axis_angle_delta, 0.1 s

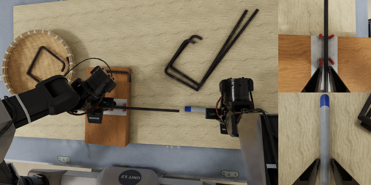R 229 -323 29, -1 0 -100, 100 -6 -1, 24. L 252 59 78, -18 0 -98, -98 6 18, 12. Camera 297 -206 736, 0 22 -98, -2 -97 -22

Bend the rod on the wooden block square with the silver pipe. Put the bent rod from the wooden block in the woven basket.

right position: 0.0 0.0 0.0; rotation: 0.64 -0.54 0.55 0.2; gripper: 0.0
left position: -0.3 0.1 -0.4; rotation: 0.61 0.78 -0.10 1.0; gripper: 0.0
